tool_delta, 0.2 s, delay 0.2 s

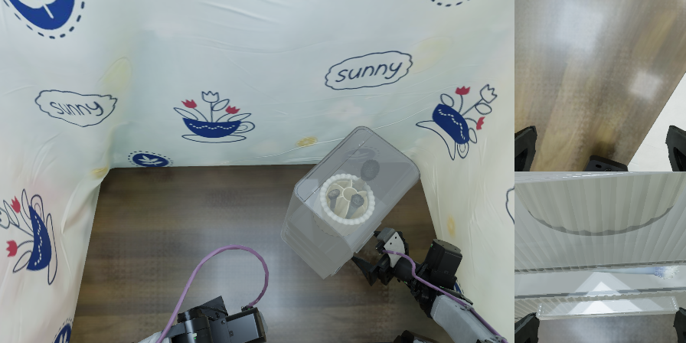R 301 854 208, -61 49 62, 72 3 70, 89. L -58 789 -1, 11 99 6, 41 1 -91, 89. Camera 938, 2 89 45, 100 -2 0

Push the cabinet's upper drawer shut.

R510502507500504498501 L472494496499495503501
